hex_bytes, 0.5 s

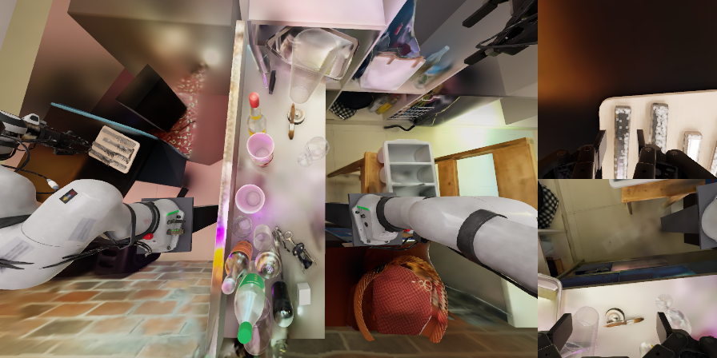R 427 268 328, -10 99 1, -15 0 -99, 90. L -1015 850 283, 18 98 -8, 42 -1 91, 36. Camera 905, 3 99 14, 100 -3 0

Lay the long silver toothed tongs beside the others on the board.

8008008008008008000004F88083A87FD7F5801270
